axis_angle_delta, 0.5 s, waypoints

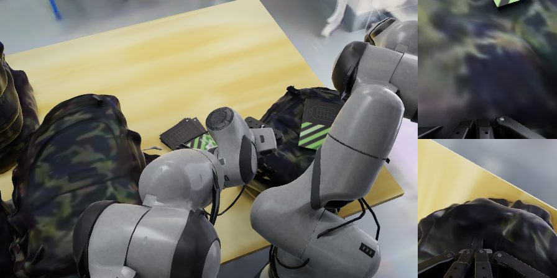R 196 -902 204, 33 10 -94, -94 -3 -34, 0. L 244 -448 209, -20 -36 -91, -98 0 22, 0. Camera -77 119 1252, 41 -43 -81, -72 -69 0

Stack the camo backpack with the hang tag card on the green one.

right position: 2.6 0.2 -0.6; rotation: 0.73 -0.41 0.55 6.4; gripper: 0.0
left position: 0.6 -0.3 1.4; rotation: -0.91 -0.13 0.38 5.5; gripper: 0.0
